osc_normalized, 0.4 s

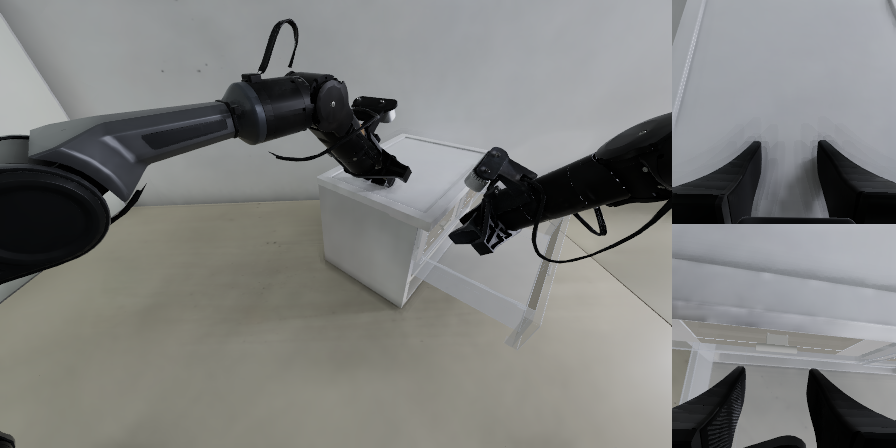R 324 -242 185, 49 41 -77, 74 -66 12, 41. L 418 -106 244, 51 -47 -72, -68 -73 0, 39. Camera -13 -30 462, 79 3 -61, 0 -100 -4

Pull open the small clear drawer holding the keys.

[0.038, 0.047, -0.025, 0.001, 0.001, 0.005, 0.18, 0.000, 0.000, 0.000, 0.000, 0.000, 0.000, 0.24]
